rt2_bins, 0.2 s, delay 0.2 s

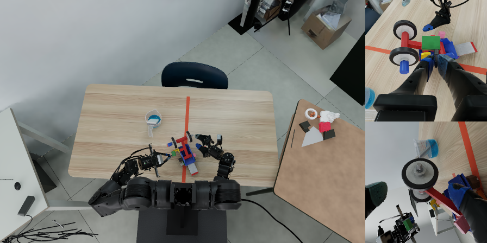R 292 -69 129, 58 77 -26, -28 -10 -95, 82. L 195 78 171, 34 -85 -39, -93 -27 -24, 4. Camera -41 -6 1324, 35 1 -94, 2 -100 -1

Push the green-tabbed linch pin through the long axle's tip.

0 128 128 128 128 128 128 27 123 107 141 125 118 102 255
